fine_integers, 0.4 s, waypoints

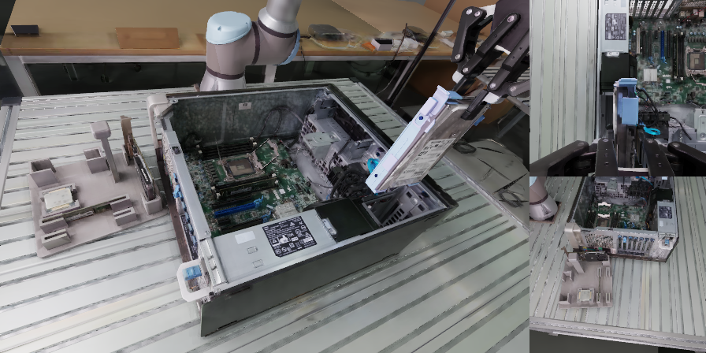R 587 91 355, 0 -12 -99, -100 -1 0, 24. Camera 744 -279 491, -57 40 -72, 40 90 18
58738,9094,35472,21748,-21495,1292,2440

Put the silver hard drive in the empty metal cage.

60265,12329,30055,21651,-21554,1271,36
